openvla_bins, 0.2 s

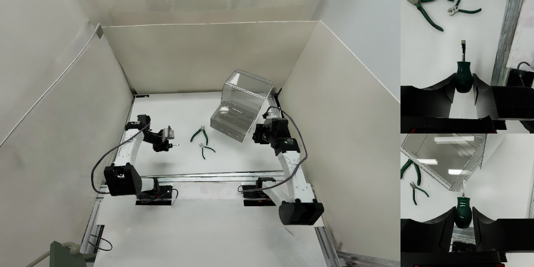R 314 19 862, -14 -25 96, 99 -1 15, 34. L -191 73 892, 68 29 67, 17 83 -53, 34. Camera 954, -2 -52 -85

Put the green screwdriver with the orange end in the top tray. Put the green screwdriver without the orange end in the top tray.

118 111 128 131 126 111 0 128 128 128 128 128 128 0
